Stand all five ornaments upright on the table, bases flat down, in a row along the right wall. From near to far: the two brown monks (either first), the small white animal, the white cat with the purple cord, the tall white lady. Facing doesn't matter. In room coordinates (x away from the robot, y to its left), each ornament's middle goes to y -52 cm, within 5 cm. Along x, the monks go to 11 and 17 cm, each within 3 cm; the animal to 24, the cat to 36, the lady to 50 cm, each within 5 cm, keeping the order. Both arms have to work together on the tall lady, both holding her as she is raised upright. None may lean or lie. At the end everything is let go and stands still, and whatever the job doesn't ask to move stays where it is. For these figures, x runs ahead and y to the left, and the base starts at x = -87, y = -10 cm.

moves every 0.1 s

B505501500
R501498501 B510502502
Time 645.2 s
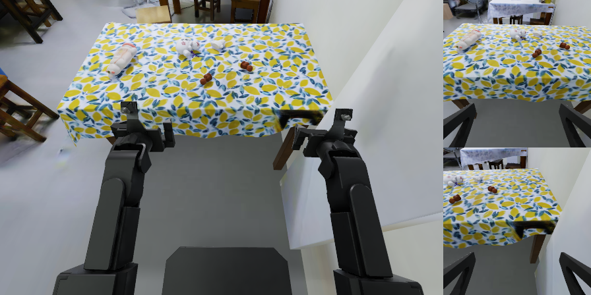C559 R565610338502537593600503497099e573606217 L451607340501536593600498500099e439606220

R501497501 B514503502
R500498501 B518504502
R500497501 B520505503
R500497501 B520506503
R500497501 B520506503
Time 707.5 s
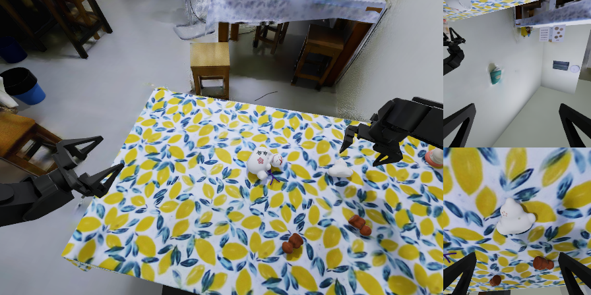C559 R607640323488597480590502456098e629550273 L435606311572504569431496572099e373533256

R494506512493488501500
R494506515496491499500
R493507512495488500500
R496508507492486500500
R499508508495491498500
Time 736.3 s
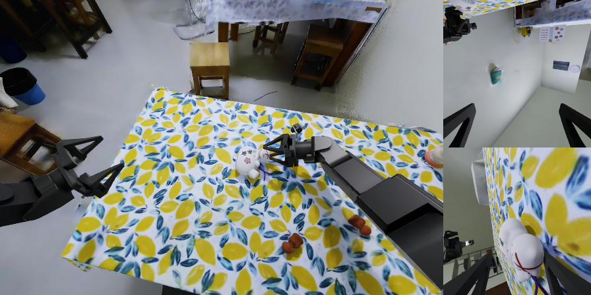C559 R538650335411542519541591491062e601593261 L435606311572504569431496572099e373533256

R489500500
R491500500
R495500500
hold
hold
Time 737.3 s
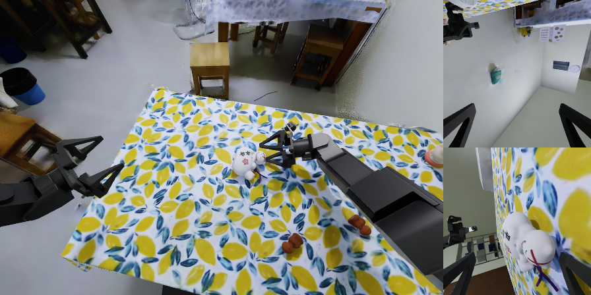C559 R536649334407537504537593499099e596592267 L435606311572504569431496572099e373533256

R493506501499489501500
R492508499498493500500
R494507498498495500500
R495504500499497500500
R494501502
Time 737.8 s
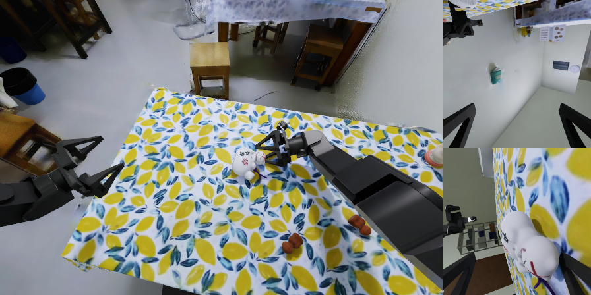C559 R532651333406535495535594502099e589591274 L435606311572504569431496572099e373533256

R493500500
R493499499
R492499499e501496505
R493499499e501496505
R498501497501496498500
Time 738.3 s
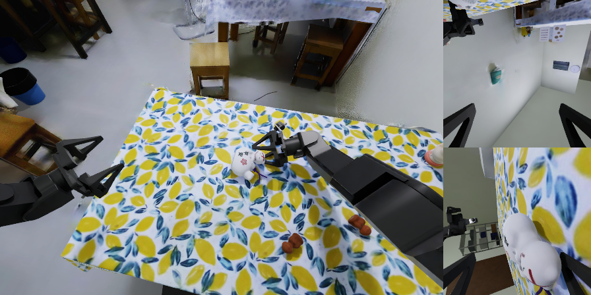C559 R530651333406534495534594500098e589590275 L435606311572504569431496572099e373533256

R501500499501498498500
hold
hold
hold
hold
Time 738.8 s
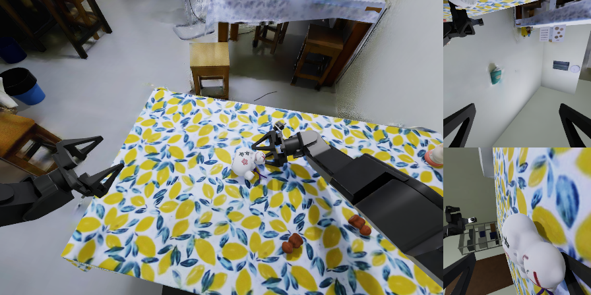C559 R529651333406534494534594501098e589590275 L435606311572504569431496572099e373533256

hold
hold
hold
hold
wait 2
R498499501500500498460
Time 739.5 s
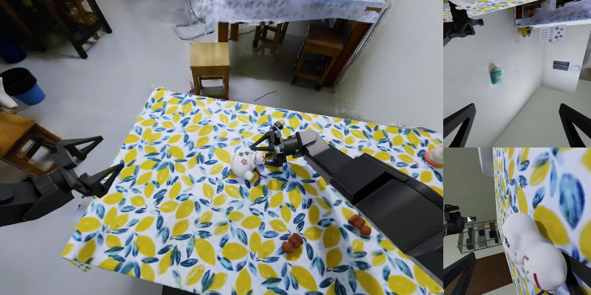C559 R529651333406535493535594502098e589590276 L435606311572504569431496572099e373533256

R495500500500500496460
R492498499502499496460
R492499498502499496460
R496500496500499498460
R498500495500499499460
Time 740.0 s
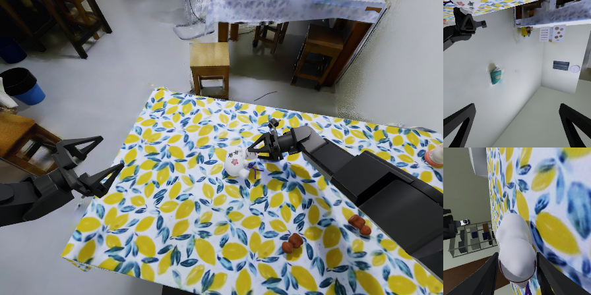C559 R525651334409542494542591503044e590589275 L435606311572504569431496572099e373533256

R499501496500500498460
R499496497500500499460
R499493497
R500495497
R500497499
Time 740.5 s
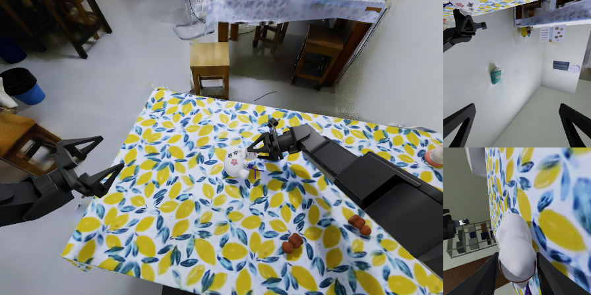C559 R525649334410544493544590503044e592589274 L435606311572504569431496572099e373533256

hold
hold
hold
hold
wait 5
R506495499500499498490
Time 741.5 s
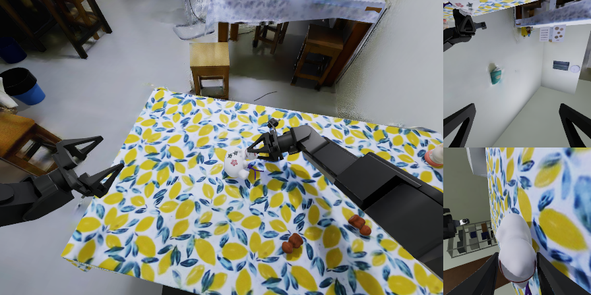C559 R525649333410543493543590502044e592590274 L435606311572504569431496572099e373533256

R513491497500497496490
R525489496502493492490
R532492494503490488490
R535492495503489487490
R535488500504490488490
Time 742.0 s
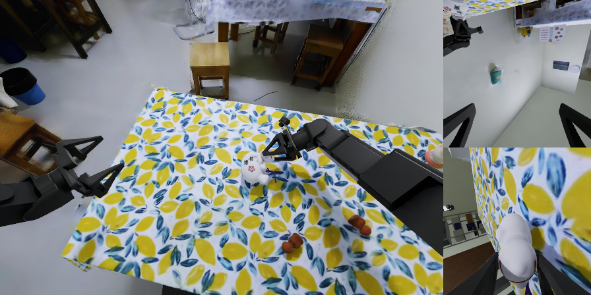C559 R539646329420557483556582509044e603584272 L435606311572504569431496572099e373533256

R534488501505490488490
R535489498505490488490
R536491497505490488490
R536491497505490488490e521473506
R535492498505490488490e520471507
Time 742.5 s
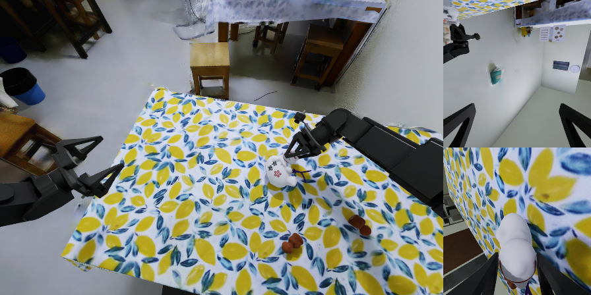C559 R555643326435572475568570523044e613575272 L435606311572504569431496572099e373533256

R537491498505489488490
R537493498505490488490
R537494497505491488490
R538494496506491489490
R538493497506491490490e517474501
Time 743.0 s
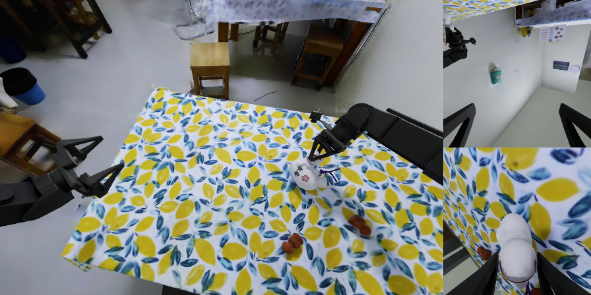C559 R573641323454584472574554541044e621566272 L435606311572504569431496572099e373533256

R538494498506492489490e515473502
R540493498505491488490
R539495497505491490490
R538497497505492490490
R539497497505493490490
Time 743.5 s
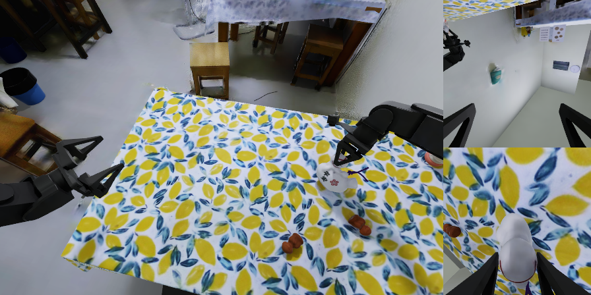C559 R593639319476593474573535559044e629555269 L435606311572504569431496572099e373533256

R539496498506493491490
R539495499506493491490e511481495
R540496497505494491490e510482495
R542496497505493491490
R541498497505494492490
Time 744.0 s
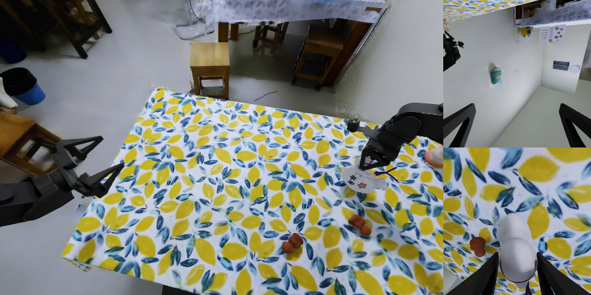C559 R611638317492598481567520571044e634548266 L435606311572504569431496572099e373533256

R542499497504495491490
R543498497504496491490
R544498497504497491490
R547499497504498491490
R548499497503498491490
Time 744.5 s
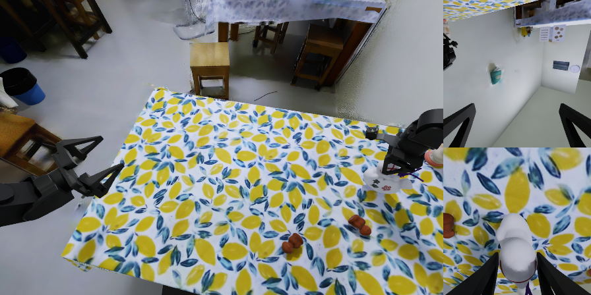C559 R627639314505599488560507580044e637544262 L435606311572504569431496572099e373533256

R548499495502498491490
R548499496503498491490
R548499496503499491490
R549499495502499492490
R549499494502499492490
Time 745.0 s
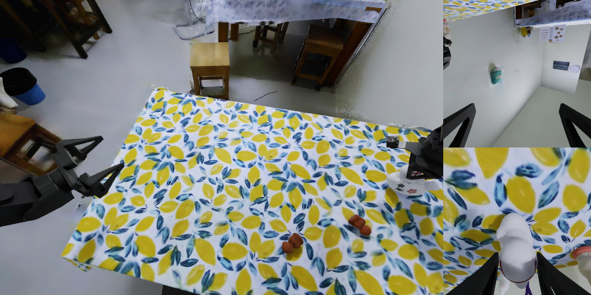C559 R645640311516599493553497585044e639542259 L435606311572504569431496572099e373533256

R550498494503500491490e503498493
R550498493503500491490e503499493
R548500492503501492490
R548501491502500492490
R547500490502500492490
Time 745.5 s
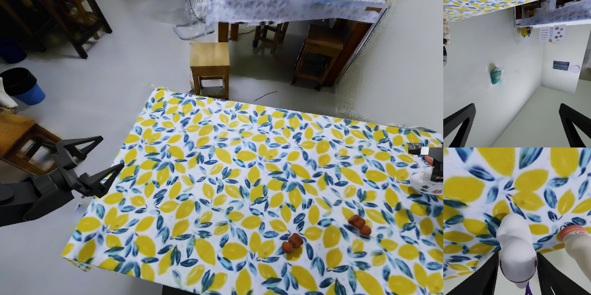C559 R661640310525597500547488587044e640541257 L435606311572504569431496572099e373533256

R536499490501502493490
R532499490500502494490
R530500493501500495490
R531501492500501494490
R527501492500501494490
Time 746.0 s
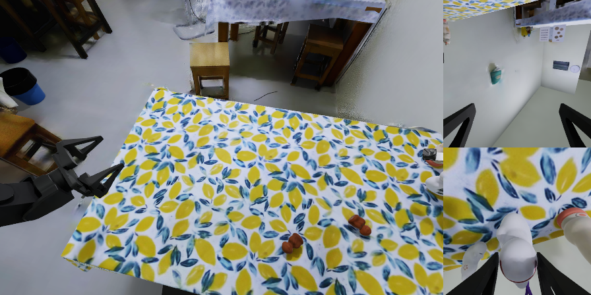C559 R674641308532595503545482588044e640541257 L435606311572504569431496572099e373533256

R520500495500501496490
R513504496500501497490
R513506496500501496490
R511508496499501497490
R510509494498501498490
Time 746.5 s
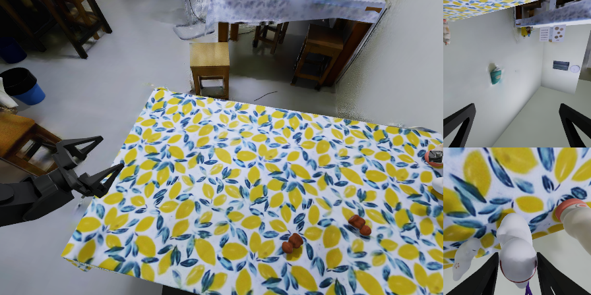C559 R678641307534594505545480587044e640541258 L435606311572504569431496572099e373533256

R509510497
R507511499
R506508498499500497490
R506504497499501497490
R505503497
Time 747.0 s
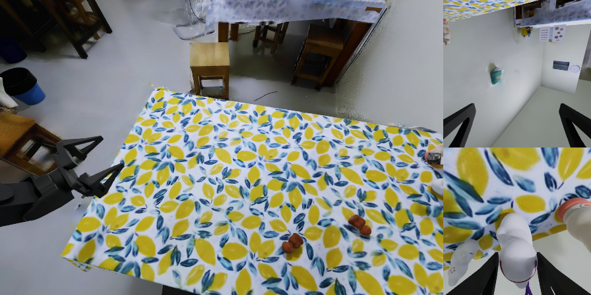C559 R679644307534594505544479587044e639543259 L435606311572504569431496572099e373533256

R503503498
R504503498
R504503498
R503503498
R501503499
R500503499
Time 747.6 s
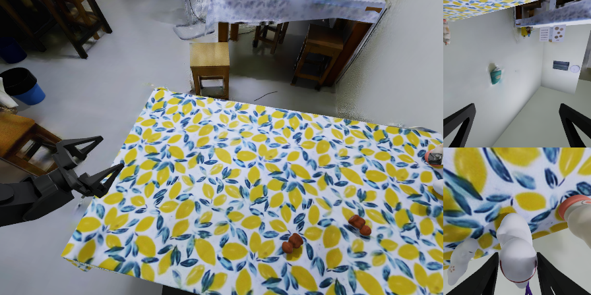C559 R680644306535594504545479587044e639543259 L435606311572504569431496572099e373533256

R500503499
R499503499
R499503500
R499503500
R498503500
R498502499
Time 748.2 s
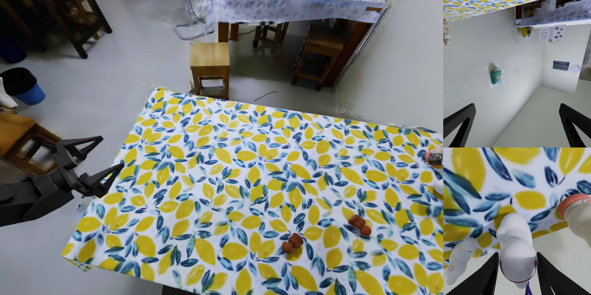C559 R680644306536593504545479587044e638543260 L435606311572504569431496572099e373533256

R498503499
R498503499500499500531
R498503499500499500531
R497502499499499501528
R497500502500499501508
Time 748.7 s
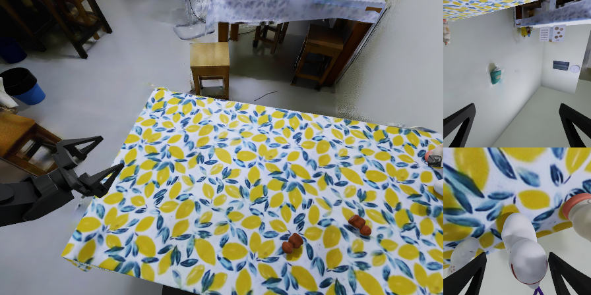C559 R680645305536593503545480587073e639543259 L435606311572504569431496572099e373533256

R499498504
R499499502
R500498502
R497485500
R494471500
R485458504504499506500
R484450505508499510500
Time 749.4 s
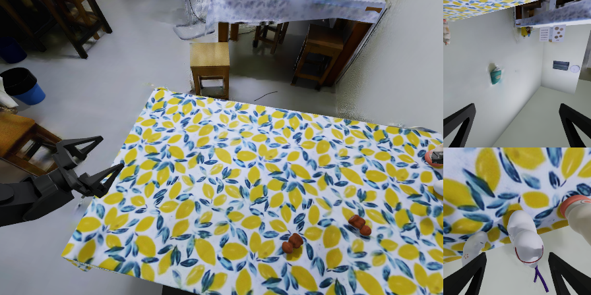C559 R676636304532595503545482587073e642538254 L435606311572504569431496572099e373533256

R481462506510498514500
R478478506510498517500
R478488505509499518500
R480490504510499518500
R486490500510499517500
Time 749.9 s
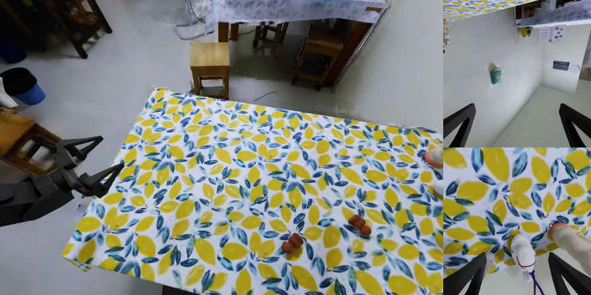C559 R664628308500598520548482586073e645530247 L435606311572504569431496572099e373533256

R488494496508500516500
R487496496508500516500
R486497498509500517500
R487498493508502516500
R487499490508503515500
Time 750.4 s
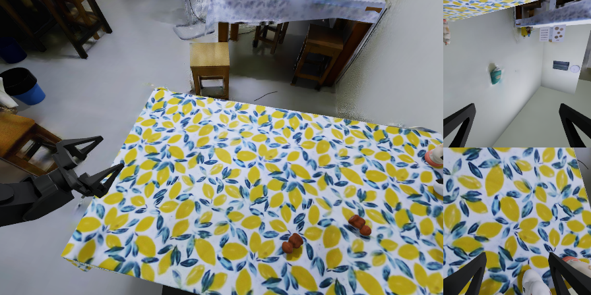C559 R651628308468588535552485584073e646530244 L435606311572504569431496572099e373533256

R484502484508503515500
R479505481507504515500
R472508476505503514500
R469509476504503513500
R471510471502503511500
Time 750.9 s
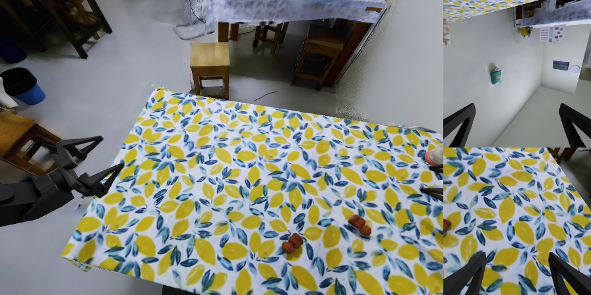C559 R640631302452571551562487577073e646531240 L435606311572504569431496572099e373533256

R472510471502504509500
R472510470501504508500
R471510469500503508500
R472511470500504507500
R473511470500504506500
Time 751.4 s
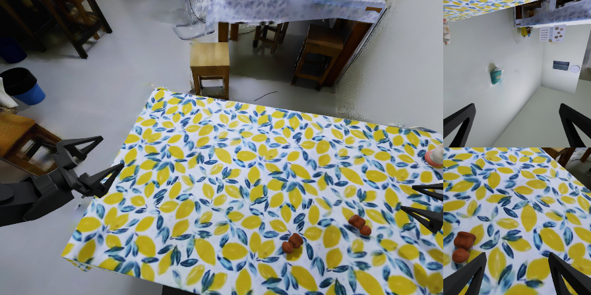C559 R627637290448562558570492571073e647533238 L435606311572504569431496572099e373533256

R473510469499504506500
R474510469499505506500e500507491
R482506479499503504500e501504492
R483505484499503504500
R485500496502504503500
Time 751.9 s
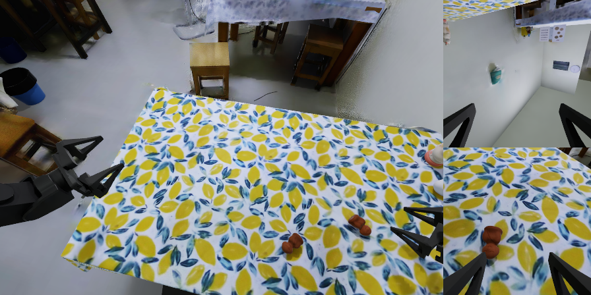C559 R620642279449561561575496566073e647536235 L435606311572504569431496572099e373533256

R481503489501503504500
R483505488499501504500
R485504491499501503500
R488503493500502502500
R487504490499502503500
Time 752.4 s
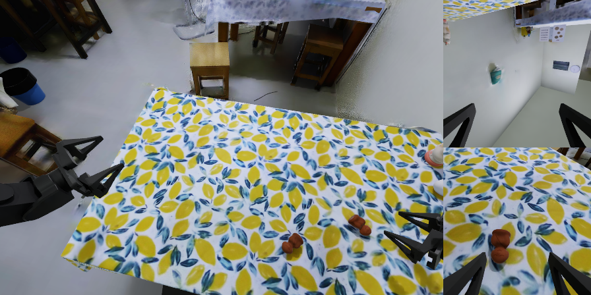C559 R615643276450559564577496564073e646537234 L435606311572504569431496572099e373533256

R487505490499502503500
R488504491499501503500
R489504491499501503500
R490504492499501503500
R490503492499501502500
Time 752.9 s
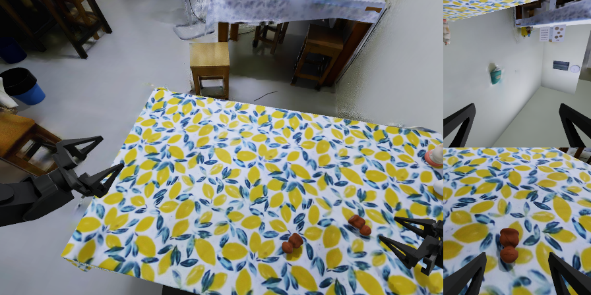C559 R612644273450558565578498562073e646539234 L435606311572504569431496572099e373533256

R492502495
R493501496
R495501497
R495501497
R495501497
